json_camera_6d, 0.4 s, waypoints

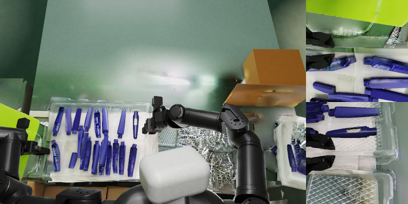R -32 167 1279, -27 38 88, 96 11 25, 13. L -554 268 1232, 27 37 89, 96 -16 -23, 14. Camera 1257, 1 -40 -92
{"right": {"position": [-0.032, 0.167, 1.279], "rotation": [0.006, -0.917, 0.398, 0.963, 0.112, 0.245], "gripper": 0.013}, "left": {"position": [-0.554, 0.268, 1.232], "rotation": [-0.055, -0.916, 0.396, 0.961, -0.156, -0.227], "gripper": 0.014}}

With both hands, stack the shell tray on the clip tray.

{"right": {"position": [-0.031, 0.161, 1.262], "rotation": [0.006, -0.918, 0.397, 0.965, 0.110, 0.239], "gripper": 0.000}, "left": {"position": [-0.554, 0.261, 1.213], "rotation": [-0.055, -0.916, 0.396, 0.961, -0.156, -0.227], "gripper": 0.000}}
